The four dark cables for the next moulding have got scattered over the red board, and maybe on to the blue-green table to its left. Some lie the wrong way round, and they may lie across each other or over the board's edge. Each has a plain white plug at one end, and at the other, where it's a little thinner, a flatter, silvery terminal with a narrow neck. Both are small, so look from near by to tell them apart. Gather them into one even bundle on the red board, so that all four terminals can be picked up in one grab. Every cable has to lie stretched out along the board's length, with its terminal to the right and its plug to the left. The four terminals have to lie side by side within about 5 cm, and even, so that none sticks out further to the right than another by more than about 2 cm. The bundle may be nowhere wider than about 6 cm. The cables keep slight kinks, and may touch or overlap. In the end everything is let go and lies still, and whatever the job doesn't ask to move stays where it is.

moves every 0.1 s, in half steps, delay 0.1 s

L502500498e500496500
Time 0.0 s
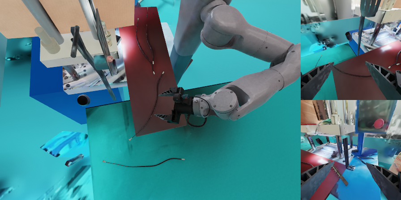C571 R485664497421529446445502583082e607650502 L522662302420558515520502598083e640619331

L506502493495500497500e500488500
L512504484487502493500e500474500
L518504475480504489500e498460500
L523504470477504485500e496446499
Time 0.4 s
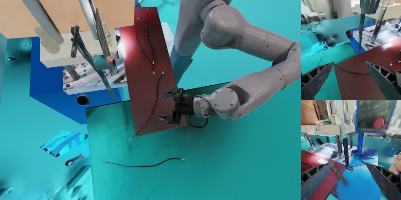C571 R485664497421529446445502583082e607650502 L524663299423563512522509597083e639614331

L524502466471506481500e492436498
L524502464466512478500e486428497
L524500466464516478500e479420495
L520498467464520476500e470414495
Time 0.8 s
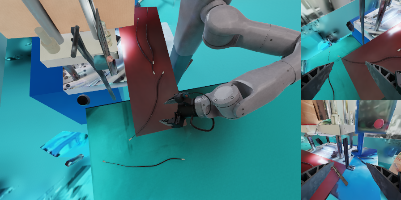C571 R485664497421529446445502583082e607650502 L528663292433574501532528591083e636601330

L517498471463524471500e459410493
L510500475462530469500e449410491
L500502484464536469500e439412488
L493506494468540468500e429416486
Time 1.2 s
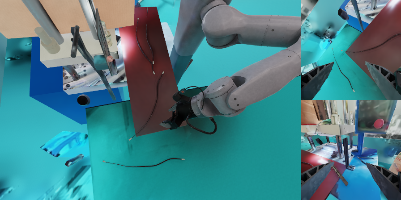C571 R485664497421529446445502583082e607650502 L530662287448585492557541571083e627584329

L487512503471542467500e421424486
L481518510474546468500e415430485
L479526522478550469500e409440484
L479534528483550467500e405450485
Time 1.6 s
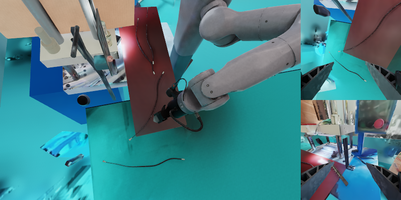C571 R485664497421529446445502583082e607650502 L526665289464593490584537539083e611570326

L481542539489550469500e403460484
L483546541492550470500e405470483
L488548544496548470500e409480484
L491550547500544473500e415488485
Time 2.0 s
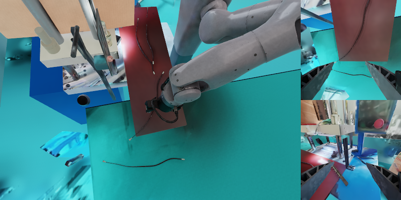C571 R485664497421529446445502583082e607650502 L522673298482598494598518504083e593563323

L497550549501540476500e423494489
L500546545502536480500e431500489
L503540542504530482500e443502491
L504532536505524485500e452504493
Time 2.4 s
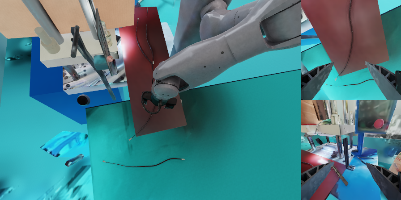C571 R485664497421529446445502583082e607650502 L522682307495600498597504478083e579562321

L505524526504518491500e466504495
L504514511501510494500e480502498
L503506505e492502498
hold
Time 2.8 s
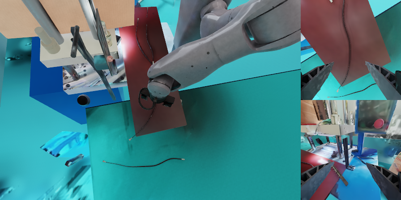C571 R485664497421529446445502583082e607650502 L523686311500600500595500470083e574563320

hold
hold
hold
L500512502500500500481
L503526505500502500481
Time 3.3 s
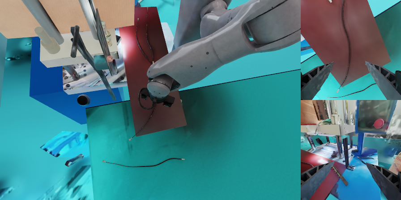C571 R485664497421529446445502583082e607650502 L522686311500600500595500470074e573564319

L506548510500504500460
L509564514500504500462
L509558514502502498469
L508548510502500498487
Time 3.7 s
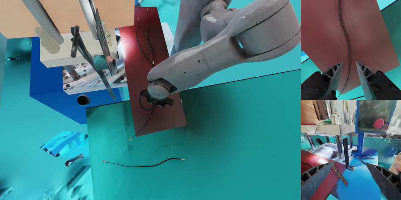C571 R485664497421529446445502583082e607650502 L523697312500600500595500468025e569568315

L503530503500500498495
L503520503
L500508500
hold
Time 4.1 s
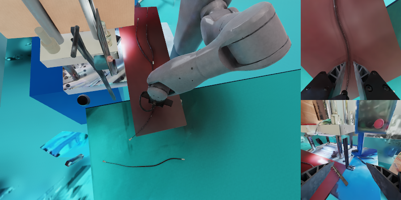C571 R485664497421529446445502583082e607650502 L524701313501600500595499468020e566571312

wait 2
L498502500
L498504500
L500506500
L500506500
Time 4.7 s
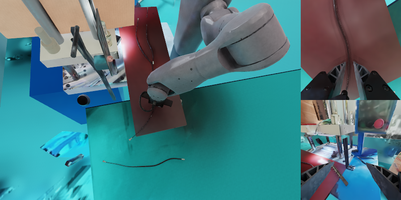C571 R485664497421529446445502583082e607650502 L524702313500600500595499468020e565571312

L500506500
L500506500
L500506500
L500500500
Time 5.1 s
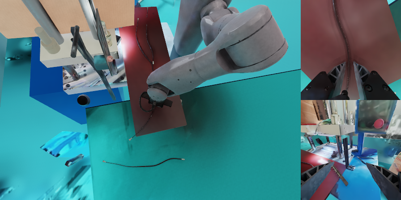C571 R485664497421529446445502583082e607650502 L524703313500600500595500467019e565572312

hold
L500498500
hold
L502500500500500500481
L504502501500500500481
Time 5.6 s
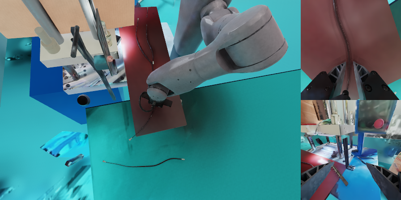C571 R485664497421529446445502583082e607650502 L523703313500600500595500467007e565572312

L502502500500500500493
hold
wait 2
L502490500
L502480500
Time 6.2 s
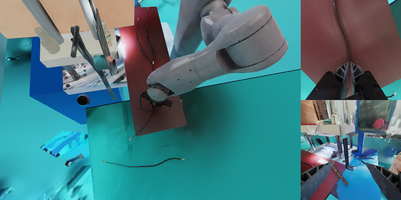C571 R485664497421529446445502583082e607650502 L524702313500600500594499467004e566570313

L500452500497500505497
L500430500493500511497
L498412500488506518497
L498404500483510523497
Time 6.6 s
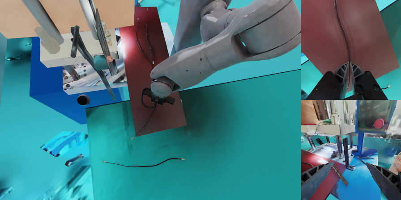C571 R485664497421529446445502583082e607650502 L524690313494600495594504465004e576564320

L498400502477540521497
L498402502472568516497
L497430514474584505497
L494458525479592495497
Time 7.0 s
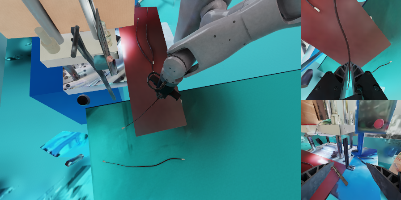C571 R485664497421529446445502583082e607650502 L524672314479597485568503427004e592557331

L492482537485596486497
L488492543487596483497
L488496544487598485497
L486496546489598487497
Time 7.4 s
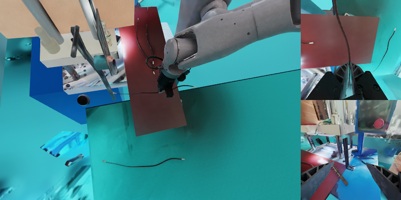C571 R485664497421529446445502583082e607650502 L523670320481597487511489401004e598560329

L487498559493594484497e491526459
L488498565493590484497e467502480
L497500585495576478497
L502500617502564474497
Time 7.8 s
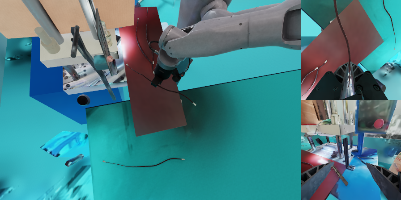C571 R485664497421529446445502583082e607650502 L521670332486599492445486418004e595564323

L505500634503562478497e405452540
L504498638503558484497e404440573
L507502635502554490497
L502502638505552497497
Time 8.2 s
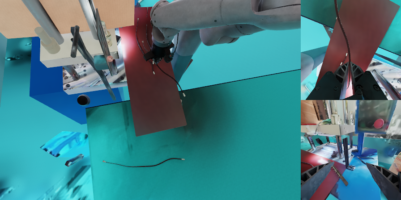C571 R485664497421529446445502583082e607650502 L521669363498600500412498452004e576556331

L493500640504538499497e422470581
L485502640503526497497e419470605
L478504634498518498497
L475504638500514500497
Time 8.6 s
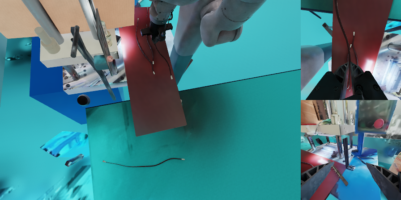C571 R485664497421529446445502583082e607650502 L519669389499600503405500469004e562552345

L474504636498512502497
L474506636496510499497
L473508629494508499497
L473510623492504498497
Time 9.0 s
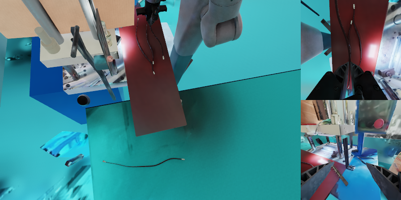C571 R485664497421529446445502583082e607650502 L514670416500600502403500476004e550553368

L479522592484502497497e473536613
L486534564480502496497e477542603
L494554519476502497497
Re500500500 L502540500486500497497e475528531
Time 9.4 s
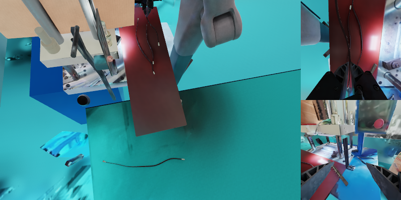C571 R485664497421529446445502583082e607650502 L510676432502599488403499477004e543560388

L506546483484500497497
Re500500500 L504530491490500498497e474522508
Re500500500 L503516495e473516494
L506532493498498498497
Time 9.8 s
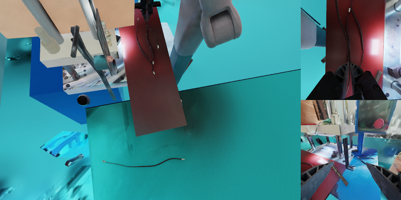C571 R485664497421529446445502583082e607650502 L510682430502598481403498478004e538565392

Re500500500 L506532493e478516499
Re500500500 L506516491e476512487
L507532487498500498497
L510558484508500500497
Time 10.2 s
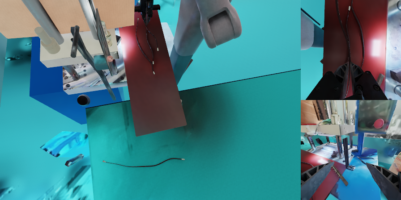C571 R485664497421529446445502583082e607650502 L510688428503598481403498477004e534568390

L511568480514500501497
L508552483520500502497e457518454
L507538487522498501497e449520433
L510524494519498498497
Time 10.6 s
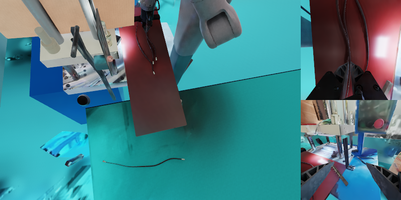C571 R485664497421529446445502583082e607650502 L510699426500600495403499478004e528571386

L507514495513500499497
L505506497e482512471
L503502497e484512480
L506502501
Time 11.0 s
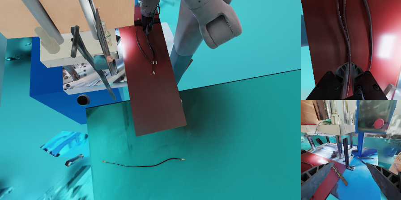C571 R485664497421529446445502583082e607650502 L511700425500600500403500477004e524573379

hold
hold
hold
hold
L500500500498500500514
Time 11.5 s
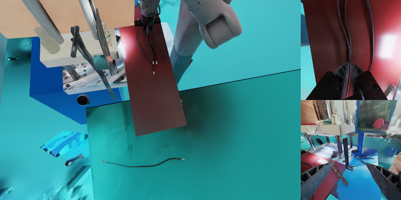C571 R485664497421529446445502583082e607650502 L511700425500600501403500477004e523573378

L500500500498500500511
L500500502500500500507
hold
hold
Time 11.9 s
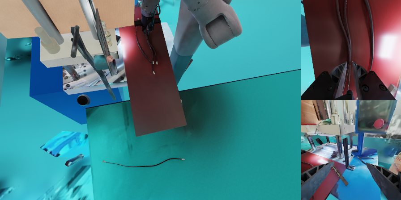C571 R485664497421529446445502583082e607650502 L511701425500600500403500478014e524573378

hold
L498486500
L498474500
L487458483501496506500
L479448465498492508500e520470449
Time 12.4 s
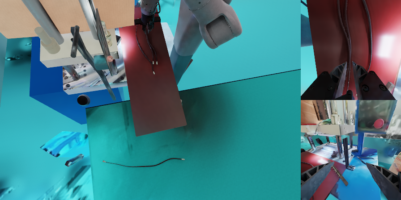C571 R485664497421529446445502583082e607650502 L511697425500600500403500477014e525571376

L461460434497486514504e520470439
L449478415500480516500
L462490424499482512500
L473494447498488510500
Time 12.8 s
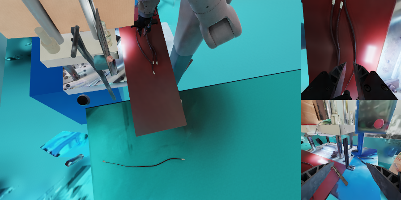C571 R485664497421529446445502583082e607650502 L502690410490600499407490466017e529566366

L487498475499496506500
L496498491
L497498497
hold
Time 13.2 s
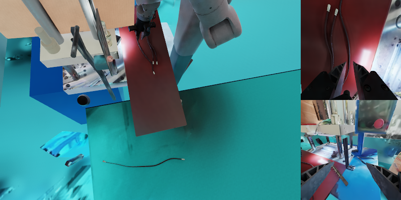C571 R485664497421529446445502583082e607650502 L501690407488599498407488464017e529565364

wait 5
L501514496
L500528492
L502546490
L504556491498498498500
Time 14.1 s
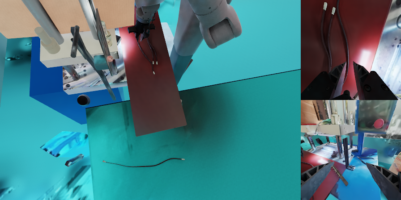C571 R485664497421529446445502583082e607650502 L500695406487599498408487464017e527567364

L504546493
L504532499
L502520500
L502512500
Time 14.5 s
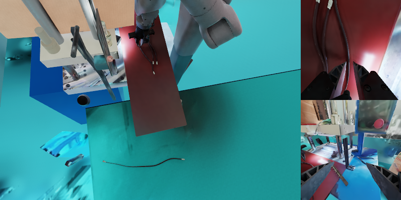C571 R485664497421529446445502583082e607650502 L500702405488599497408488463017e523571366

L500506502500500500492
L500504502500500500492
L502504502500500500495
L502504500
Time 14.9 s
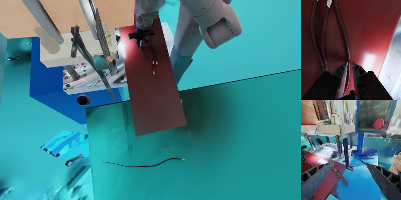C571 R485664497421529446445502583082e607650502 L500702405488599497408488463010e523572367

L502504500500500500490
L502504500500500500490
hold
hold
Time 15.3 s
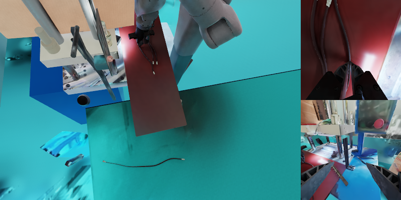C571 R485664497421529446445502583082e607650502 L500702405488599497408488463004e523572367

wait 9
L502492500
L502480500
L511446507501500494497
L518422510504500491497
L527400525507502489497
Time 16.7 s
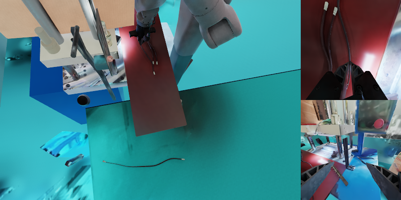C571 R485664497421529446445502583082e607650502 L503693406492600498407492463004e528567364

L541390536505506485497
L538398560506510491497
L526408577506514499497e559458530
L507444598502514502497e537476580
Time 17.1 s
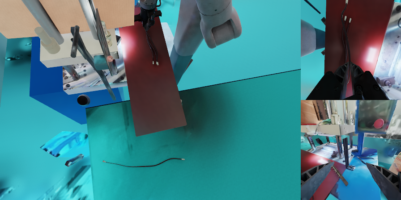C571 R485664497421529446445502583082e607650502 L512673416502600502405502469003e536560363

L482476607495512503497
L482506590486506499497
L485522568480502496497e491532613
L496548526479502495497e497534598
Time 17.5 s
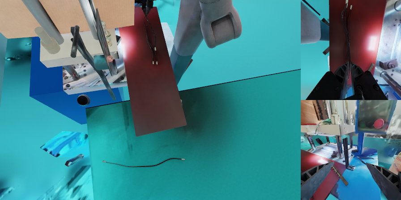C571 R485664497421529446445502583082e607650502 L509672434503600493404501473003e538561380

L497564487476502499497
L507574471480500498497
Re500500500 L505546485492500498497e480524516
Re500500500 L504516493e478512489
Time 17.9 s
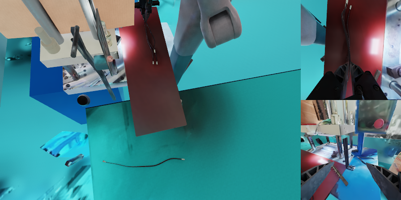C571 R485664497421529446445502583082e607650502 L509684430503598480403498474003e536567392

L507532489498500498497
L509558486506500499497
L511570480514500501497
L508554483520500502497
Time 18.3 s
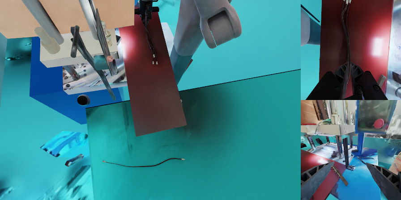C571 R485664497421529446445502583082e607650502 L509693429501599486403498475003e531570390

L509540488524498501497e453516436
L506524491518498502497e450520429
L511514496513498497497
L507506504507500497497
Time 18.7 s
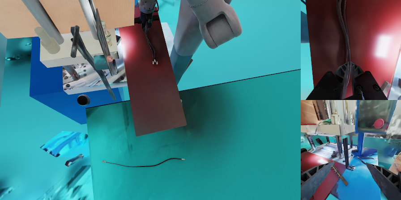C571 R485664497421529446445502583082e607650502 L509699427500600499403499474003e526572382

L504502501
hold
hold
L502500500500500500514
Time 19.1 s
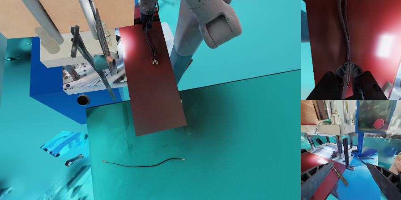C571 R485664497421529446445502583082e607650502 L509699427500600500404500474003e525573380

L502500500500500500511
L502500500500500500507
hold
hold
